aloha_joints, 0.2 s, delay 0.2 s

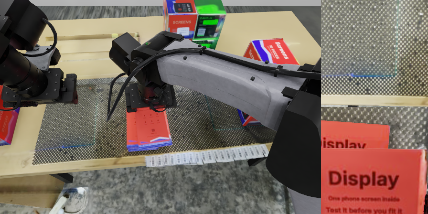R joints 45 128 111 -61 9 38, 357 16 86, 25 3 -97, 11 -99 0, 82. L joints -15 89 80 -67 -5 -19, 316 239 178, 25 2 -97, 6 -100 0, 93. Camera 52 5 555, 54 -3 -84, -3 -100 2
[-0.265, 1.554, 1.389, -1.166, -0.082, -0.326, 0.99, 0.793, 2.235, 1.935, -1.061, 0.165, 0.662, 0.87]

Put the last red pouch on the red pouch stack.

[-0.265, 1.554, 1.389, -1.166, -0.082, -0.326, 1.00, 0.807, 2.366, 2.094, -1.085, 0.176, 0.730, 0.81]
